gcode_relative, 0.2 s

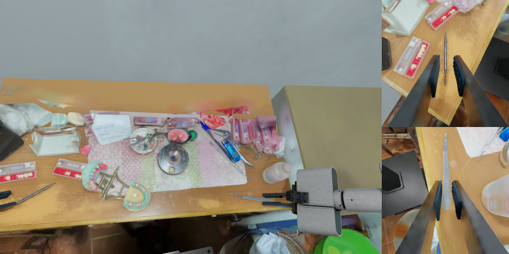R 411 -339 15, 19 56 -81, 94 -33 0, 14. L 509 307 67, 23 -54 -81, -92 -40 0, 19. Camera 382 29 733, 35 -23 -91, -18 -97 18

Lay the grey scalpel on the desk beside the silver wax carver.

T1 G91 G1 X-1.1 Y0.6 Z10.5 A0.0 B0.1 C0.1 S8.3
T2 G91 G1 X-2.6 Y-8.2 Z2.1 A0.1 B0.1 C-0.5 S24.1
